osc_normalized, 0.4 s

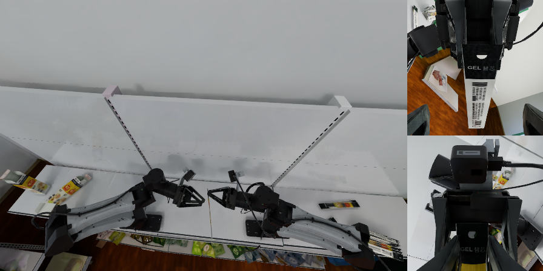R 70 -30 291, 17 99 -2, 42 -9 -90, 24. L 44 12 271, -28 -96 -3, -40 9 91, 77. Camera -121 -12 882, 62 3 -78, 5 -100 0

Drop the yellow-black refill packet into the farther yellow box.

[0.000, 0.000, 0.000, 0.000, 0.000, 0.000, 0.58, -0.016, -0.084, -0.011, 0.018, -0.007, -0.013, -0.58]
